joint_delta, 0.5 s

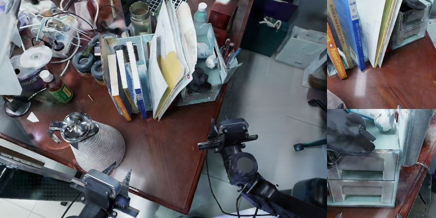R joints 30 73 18 45 35 5, 346 -209 131, 98 -7 -19, -7 -100 1, 40. L joints -44 46 29 0 -8 0, 253 95 201, 76 -56 -32, -59 -80 -2, 41. Camera 151 8 779, 38 -8 -92, -22 -97 0

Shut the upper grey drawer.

done
